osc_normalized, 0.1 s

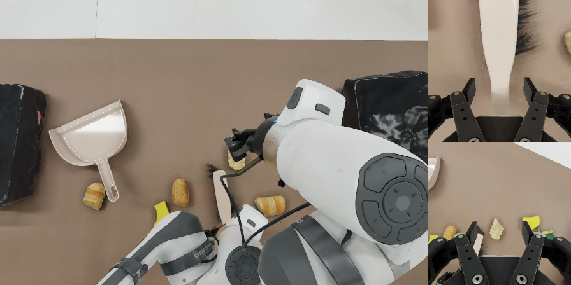R 591 -67 332, 35 16 -92, 42 -91 0, 67. L 345 -39 48, -1 0 -100, 13 -99 0, 67. Camera 496 25 856, 12 -4 -99, -1 -100 3

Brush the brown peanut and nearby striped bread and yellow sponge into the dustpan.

[0.000, 0.000, 0.000, 0.000, 0.000, 0.000, -0.54, -0.001, -0.002, -0.011, -0.002, 0.005, 0.001, -0.46]
